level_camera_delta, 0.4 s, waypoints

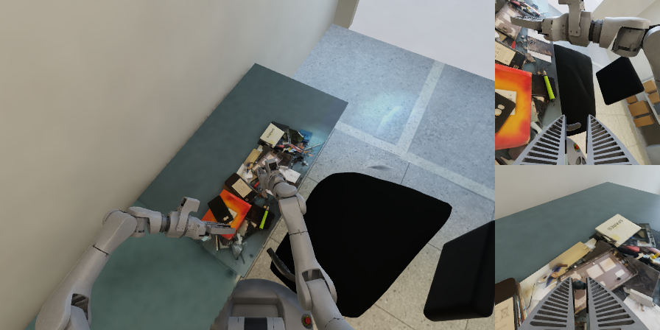R 53 1215 675, -23 65 72, 96 2 29, 20. L -83 1094 353, 83 55 10, 51 -67 -54, 31. Camera 1279, -1 87 50, 100 1 0

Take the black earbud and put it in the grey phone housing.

R502503539494506496494 L499500500500500500501
